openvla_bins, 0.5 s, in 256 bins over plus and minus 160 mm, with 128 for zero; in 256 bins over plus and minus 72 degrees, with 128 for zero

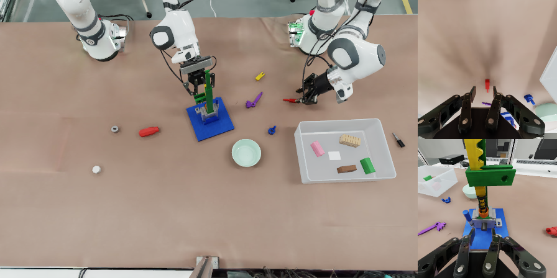R -20 -173 1061, 29 86 41, -93 35 -9, 43. L 398 -190 1103, -46 23 86, -15 93 -33, 44. Camera 1022, -4 -35 -94

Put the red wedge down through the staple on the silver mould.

128 128 128 128 128 128 127 128 128 129 128 128 128 133
